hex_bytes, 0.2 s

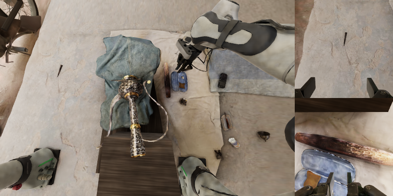R 196 603 318, -32 90 -28, -32 18 93, 26. L -718 294 89, 3 88 47, 100 -1 -4, 88. Camera 685, -2 98 20, 100 2 0

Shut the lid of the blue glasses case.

7FE8468087F17E4825B51800800800800800800000
